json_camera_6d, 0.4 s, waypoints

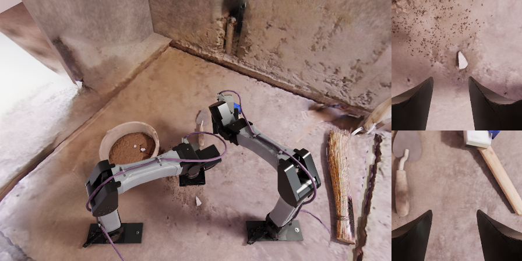R 129 -21 987, 9 -28 95, 99 -6 -11, 57. L -15 205 879, -1 30 95, 100 -6 3, 44. Camera 965, -1 -56 -83
{"right": {"position": [0.129, -0.021, 0.987], "rotation": [-0.091, -0.957, -0.275, 0.992, -0.062, -0.113], "gripper": 0.057}, "left": {"position": [-0.015, 0.205, 0.879], "rotation": [-0.068, -0.950, 0.304, 0.998, -0.062, 0.029], "gripper": 0.044}}

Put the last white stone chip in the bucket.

{"right": {"position": [0.130, -0.020, 0.988], "rotation": [-0.091, -0.957, -0.275, 0.991, -0.061, -0.116], "gripper": 0.058}, "left": {"position": [0.010, 0.258, 0.900], "rotation": [-0.095, -0.951, 0.295, 0.995, -0.084, 0.052], "gripper": 0.044}}
